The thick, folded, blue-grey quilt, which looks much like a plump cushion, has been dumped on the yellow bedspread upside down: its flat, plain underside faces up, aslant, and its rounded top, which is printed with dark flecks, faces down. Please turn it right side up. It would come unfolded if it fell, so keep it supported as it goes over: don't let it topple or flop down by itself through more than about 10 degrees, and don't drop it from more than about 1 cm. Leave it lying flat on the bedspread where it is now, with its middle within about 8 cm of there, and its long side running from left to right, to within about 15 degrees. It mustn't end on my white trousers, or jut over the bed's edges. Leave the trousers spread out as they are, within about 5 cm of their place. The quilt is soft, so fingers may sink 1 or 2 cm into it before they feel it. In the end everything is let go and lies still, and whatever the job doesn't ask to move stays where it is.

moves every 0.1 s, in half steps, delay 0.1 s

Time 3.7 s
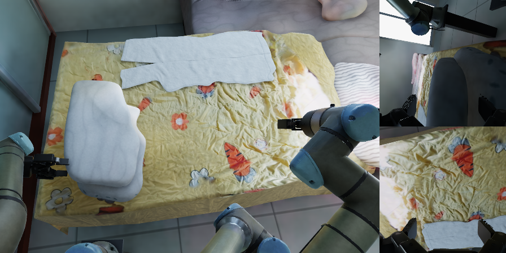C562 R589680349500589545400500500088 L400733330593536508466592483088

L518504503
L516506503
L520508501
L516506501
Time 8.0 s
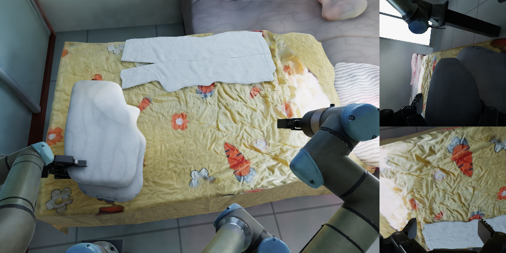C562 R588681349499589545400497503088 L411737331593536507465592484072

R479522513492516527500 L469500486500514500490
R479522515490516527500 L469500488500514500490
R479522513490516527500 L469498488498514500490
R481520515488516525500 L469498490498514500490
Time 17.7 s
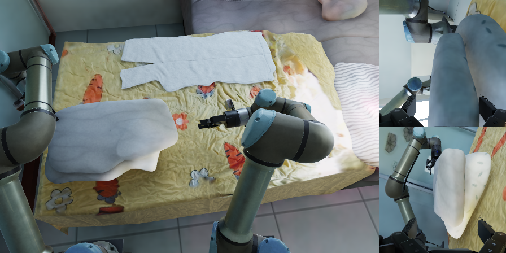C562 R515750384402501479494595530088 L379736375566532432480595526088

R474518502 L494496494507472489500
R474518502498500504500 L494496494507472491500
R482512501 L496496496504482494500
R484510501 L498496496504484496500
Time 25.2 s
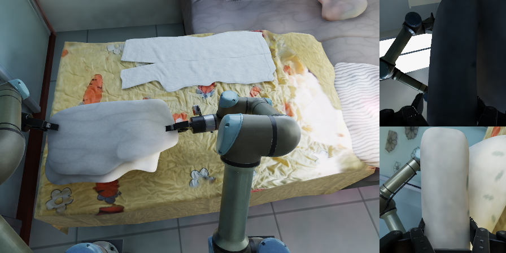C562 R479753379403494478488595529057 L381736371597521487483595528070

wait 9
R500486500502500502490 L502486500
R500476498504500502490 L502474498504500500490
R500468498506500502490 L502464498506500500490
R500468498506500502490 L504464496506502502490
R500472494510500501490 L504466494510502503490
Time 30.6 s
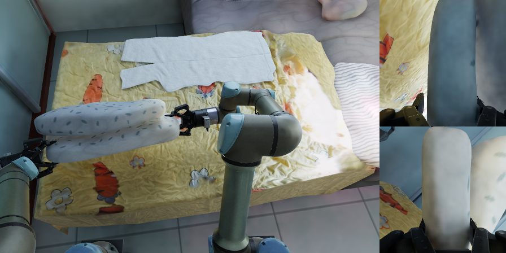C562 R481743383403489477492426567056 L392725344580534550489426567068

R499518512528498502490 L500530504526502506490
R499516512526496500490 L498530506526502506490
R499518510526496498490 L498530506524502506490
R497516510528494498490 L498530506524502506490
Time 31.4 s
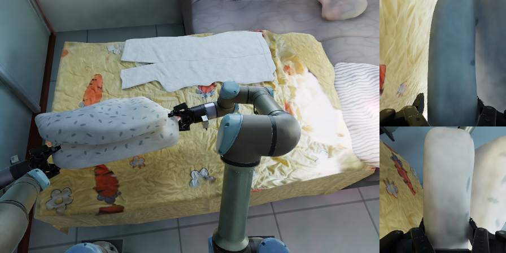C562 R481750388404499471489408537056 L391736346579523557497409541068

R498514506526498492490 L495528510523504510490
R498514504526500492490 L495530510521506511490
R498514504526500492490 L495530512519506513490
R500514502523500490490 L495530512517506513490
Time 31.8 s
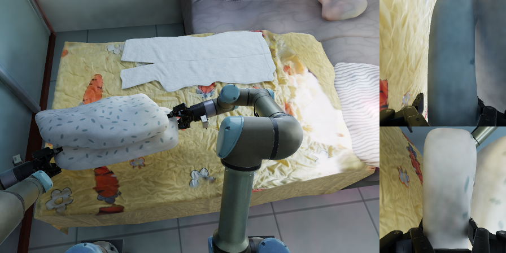C562 R481753389405509471484404522057 L391741348579520558504404528069

R500514502523500490490 L495530514517506513490
R502516502521502489490 L493530515517508513490
R502516500521504487490 L493530515515508515490
R502516500521504487490 L493528515515508515490
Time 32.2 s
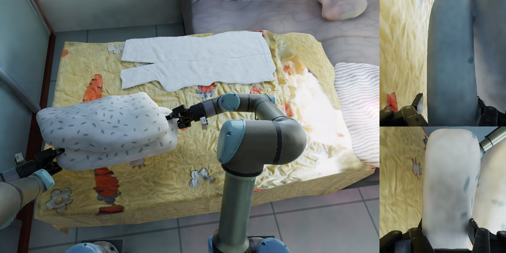C562 R481756390405519473478403508059 L390746350580521557512402518071

R502514500519504489490 L493528513513506515490
R502516498515504489490 L493526513511506513490
R504514496511504489490 L495524510509506513490
R504514496511504489490 L495522512507506512490
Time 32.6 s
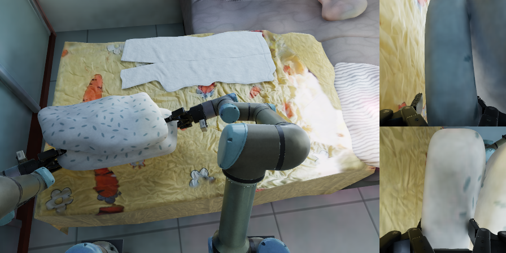C562 R481759389407529479471404498060 L388751352580523555521403510072

R504512498509504491490 L495520510507506510490
R502512498509504491490 L495518508505504510490
R502510498508502493490 L496516506505504510490
R502506498506502494490 L498514506505502508490
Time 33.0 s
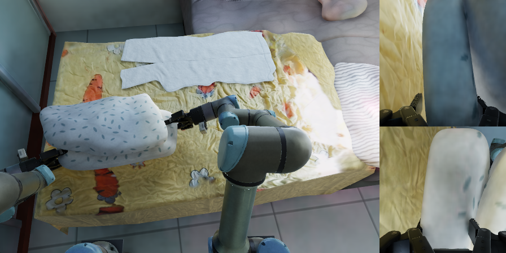C562 R482762389408535483465406493061 L388754354580526554527404506073

R500506498504502496490 L498514504502502506490
R500506498 L498514504
R500508498502502496490 L498514504500502504490
R500510498 L498514504
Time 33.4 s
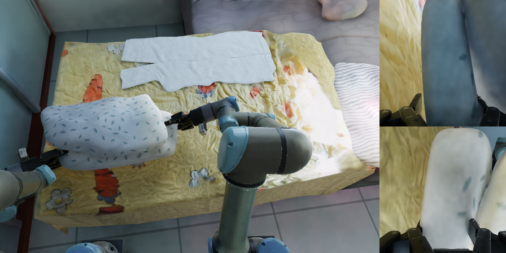C562 R482764389409538485463408492061 L387757354580528553530405504074

R500510498 L500510502500502504490
R500506498502500498490 L500508502
R500508498 L500508502502502504490
R500508498 L500508502
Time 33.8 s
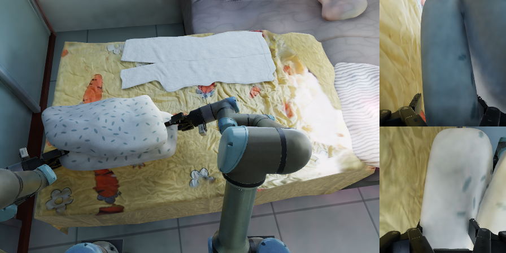C562 R482765388409540486461408491061 L387758355580529553532405504075

R500506498502502498490 L498508502
R500506496 L498508504
R500506496 L498506504500502504490
R500504498 L500506502
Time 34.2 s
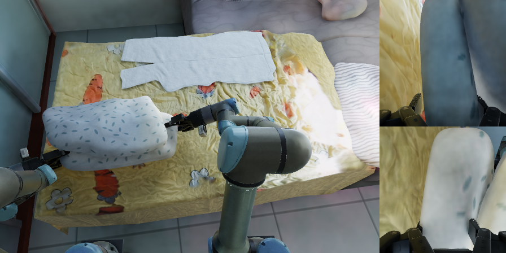C562 R483766388410541487460409491061 L387760355580529553532405503075

R500504498500500498490 L500506502
R500504498 L500506502
R500506498500500498490 L500508502
R500504498502500498490 L500506502502502502490
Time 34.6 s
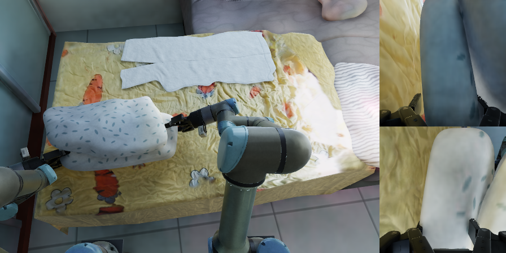C562 R483767388410542487459409491061 L387760355580530552533406504075

R500506498 L500506502
R500506498 L500506502
L500504502500500502490
hold
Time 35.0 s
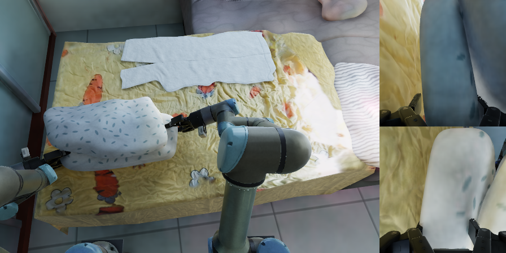C562 R483768388410543487458410490061 L387761355580530552534406503075

hold
hold
hold
R502500500500502498527
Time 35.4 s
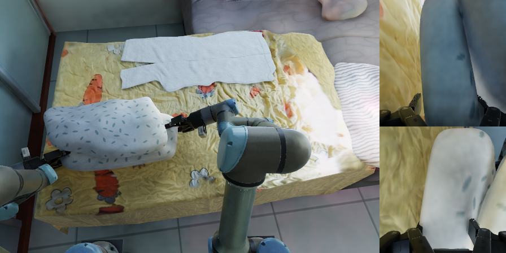C562 R483768388410543487458410490061 L387761356580531552534406503075

R504500500500502498527
R510500501500500500527
R516498503500500500521
R524498506502500500508
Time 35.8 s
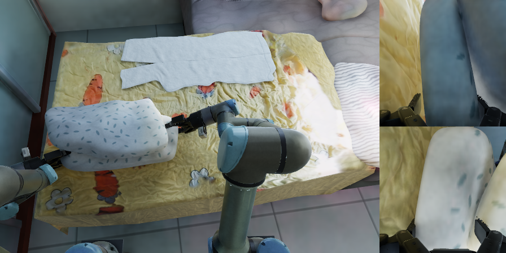C562 R484768387411543488458410490084 L387762356580531552535406503076

R526498506
R530498506 L496500500500500500514
R530498506 L494500498500500500512
R533496508 L488500497500500500512
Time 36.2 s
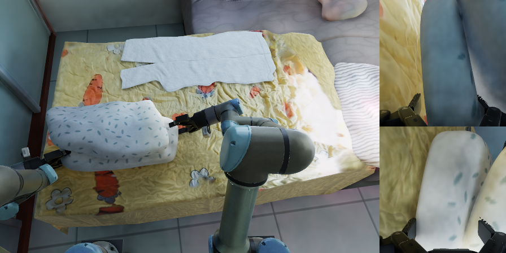C562 R488768388411543488458410490088 L387762356580531552535406503078

R532494506 L482500495500500500508
R533490508 L480500495
R530486506 L480500495
R529482508 L480500495
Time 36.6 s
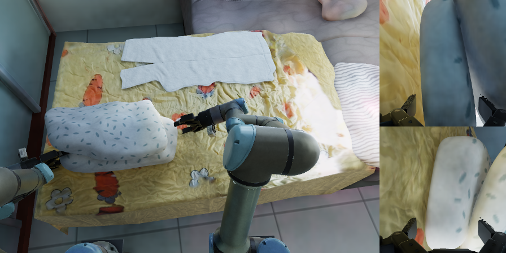C562 R493768389411543488458410490088 L384762355580531552534406503088

R526478506 L478500494
R522476506 L474500494
R520474505 L471500492
R518472505 L469500492
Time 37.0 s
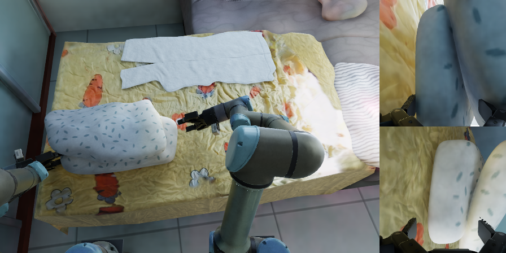C562 R497764389411543488458410490088 L380762354580531552534406503088

R516470505 L469502490
R512470503 L469502488
R512470503 L469502486
R510472503 L473500482
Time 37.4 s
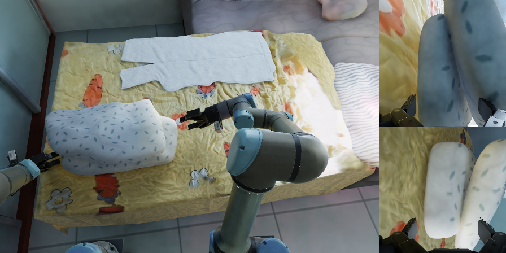C562 R499759390411543488458410490088 L374761352580531552535406502088

R510472505 L475498482
R506482504 L483498485
R506482504 L485494489
R504484502 L487492487
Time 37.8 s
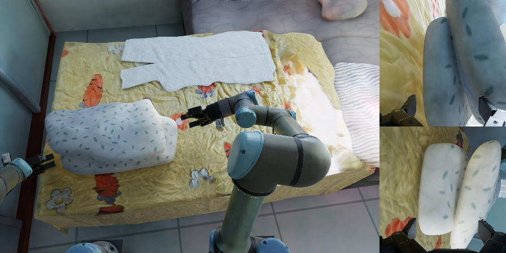C562 R500755390411543488458410490088 L370761349580531552534406503088

R504480502 L487490487
R504482502 L487486485
R504478504 L485482485
R504478504 L485476485
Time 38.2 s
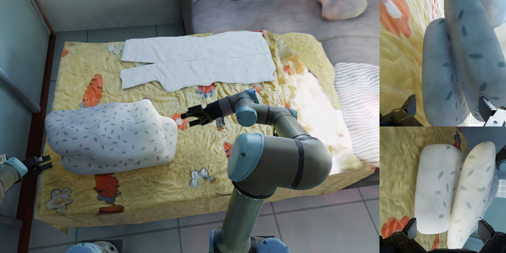C562 R501752390411543488458410490088 L368759347580531552534406503088

R504478502 L487474487
R504482502 L491474491
R504482502 L493476492
R502488504 L498486496
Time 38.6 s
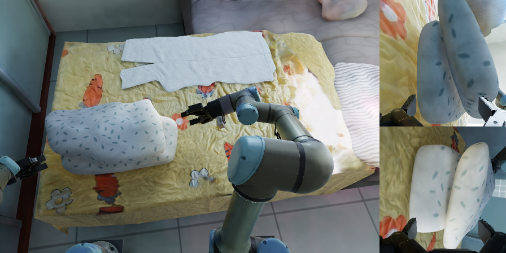C562 R501749390411543488458410490088 L366754345580531552534406503088

R502494502 L498494498
R502498502
hold
hold
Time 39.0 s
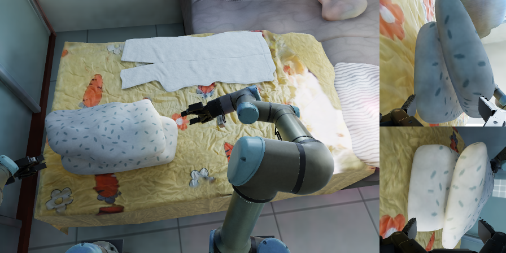C562 R501748390411543488458410490088 L366752345580531552535406502088

hold
hold
hold
hold
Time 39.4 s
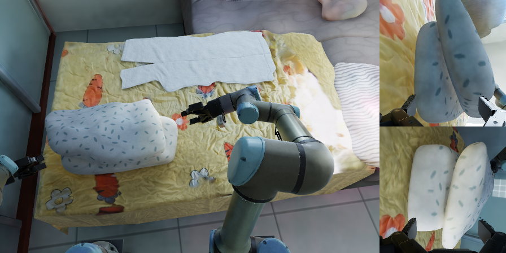C562 R501747390411544488458410490088 L366752345580531552535406503088

hold
hold
hold
hold
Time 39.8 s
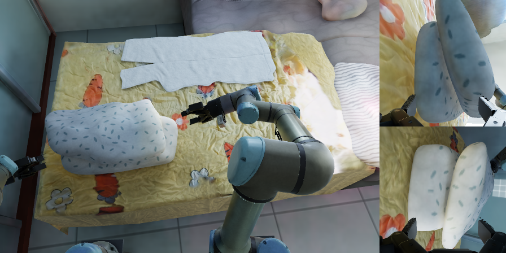C562 R501747390411544488457410490088 L366752345580531552535406503088

hold
hold
hold
hold
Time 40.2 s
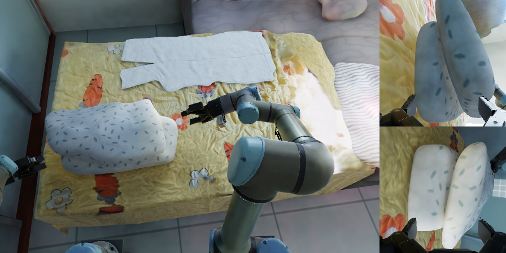C562 R501747390411544488457410490088 L366752345580531552535406503088

done
